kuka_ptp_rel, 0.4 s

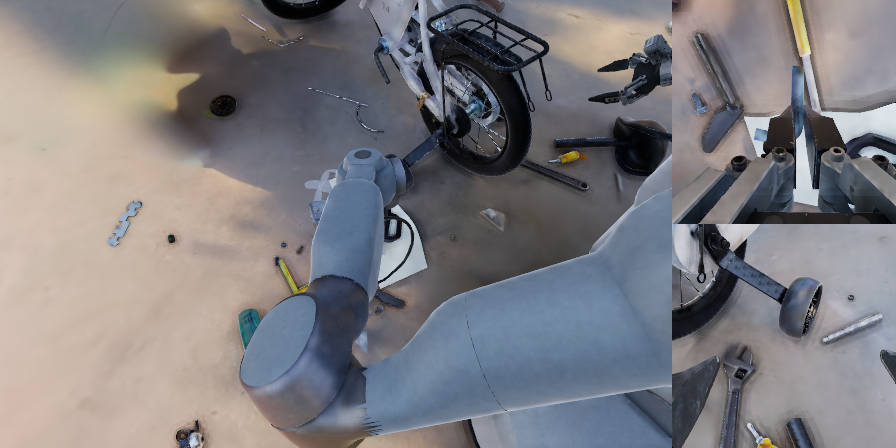R joints -115 52 58 95 30 0 -38, 288 -451 218, 73 31 -61, 38 -92 -2, 101. L joints 22 -44 50 -92 -153 -22 -63, 355 205 94, -1 1 -100, 89 -46 -1, 7. Camera 109 472 956, 35 -29 -89, -65 -76 0

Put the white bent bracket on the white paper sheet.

L: PTP_REL {A1 0.36, A2 -8.05, A3 -3.57, A4 7.20, A5 3.72, A6 1.96, A7 -3.62}
L: GRIP(0.0)
